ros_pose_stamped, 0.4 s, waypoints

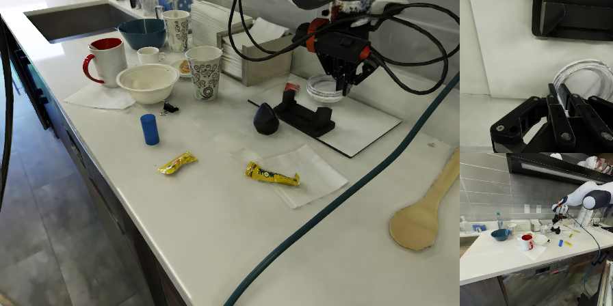R 740 -317 62, 24 -6 -97, 28 96 1, 10. Camera 69 -422 387, 67 40 -63, 51 -86 -1
pose: {position: {x: 0.7396, y: -0.3166, z: 0.0625}, orientation: {x: 0.140, y: 0.982, z: -0.014, w: 0.125}}
gripper: {position: 0.0101}

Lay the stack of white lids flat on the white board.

pose: {position: {x: 0.7499, y: -0.3167, z: 0.0499}, orientation: {x: 0.126, y: 0.984, z: -0.015, w: 0.125}}
gripper: {position: 0.0005}
